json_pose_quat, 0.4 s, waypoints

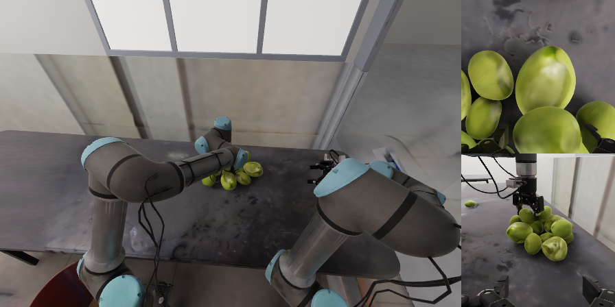R 531 -352 191, 29 83 -47, 95 -32 1, 87. L 619 56 94, 0 0 -100, -55 84 0, 88. Camera -102 -17 949, 70 4 -71, 6 -100 1
{"right": {"position": [0.531, -0.352, 0.191], "rotation": [0.297, -0.697, -0.500, -0.419], "gripper": 0.087}, "left": {"position": [0.619, 0.056, 0.094], "rotation": [0.000, -0.285, 0.959, 0.002], "gripper": 0.088}}

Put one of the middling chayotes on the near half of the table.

{"right": {"position": [0.532, -0.352, 0.191]}, "left": {"position": [0.619, 0.056, 0.087], "rotation": [0.000, -0.286, 0.958, 0.002]}}
